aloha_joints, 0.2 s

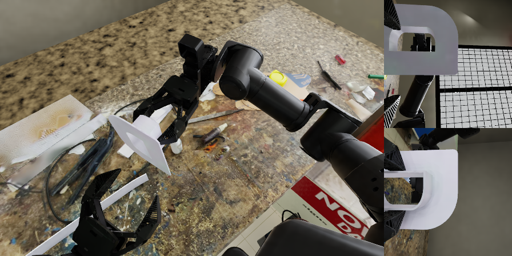R joints -34 -42 15 -99 -45 24 83, 426 -96 318, -18 98 -9, 98 18 0, 54. L joints -4 31 -19 -125 41 8 -43, 368 -46 305, 18 -95 26, -98 -18 0, 95. Camera 168 23 748, 39 -40 -83, -72 -70 0
[-0.072, 0.545, -0.340, -2.174, 0.716, 0.148, -0.747, 1.00, -0.596, -0.731, 0.269, -1.720, -0.781, 0.423, 1.450, 0.58]

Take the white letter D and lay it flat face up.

[-0.115, 0.510, -0.380, -2.174, 0.695, 0.181, -0.713, 0.81, -0.596, -0.731, 0.269, -1.720, -0.781, 0.423, 1.450, 0.41]
